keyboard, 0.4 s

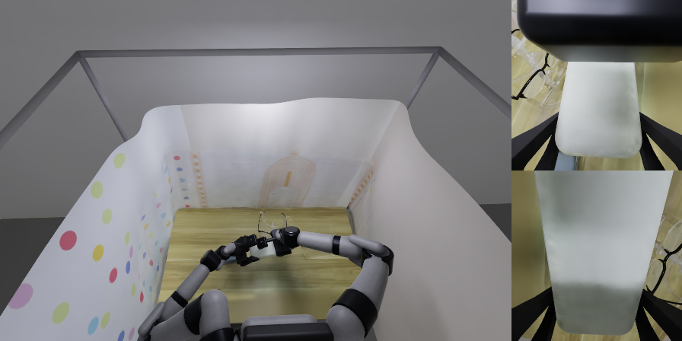R 113 1085 435, -5 100 -2, -21 1 98, 68. L 3 1085 416, 75 64 16, 22 -2 -98, 68. Camera 1277, 0 77 64, 100 -1 0

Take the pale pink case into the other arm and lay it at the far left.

R> w1 z21 L> w1 x41
